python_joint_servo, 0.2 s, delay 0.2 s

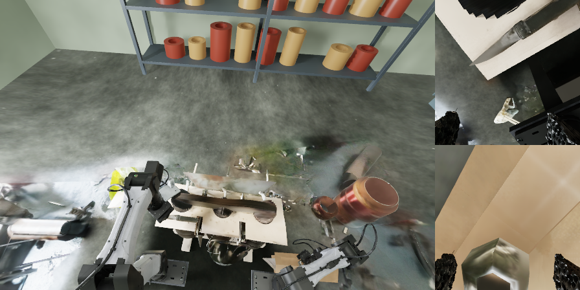R joints -63 191 97 4 -1 -10, 143 -514 -415, 0 1 -100, -80 -60 -1, 73. L joints 6 71 61 -81 0 40, 181 253 151, -1 0 -100, -56 -83 0, 67. Camera -41 27 889, 62 4 -79, 10 -99 3
right.servo_j([-1.099, 3.332, 1.688, 0.068, -0.020, -0.176])
right.gripper.move(0.073)
left.servo_j([0.111, 1.235, 1.066, -1.408, 0.000, 0.696])
left.gripper.move(0.067)

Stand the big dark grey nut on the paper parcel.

right.servo_j([-1.101, 3.284, 1.643, 0.067, -0.008, -0.175])
right.gripper.move(0.074)
left.gripper.move(0.068)
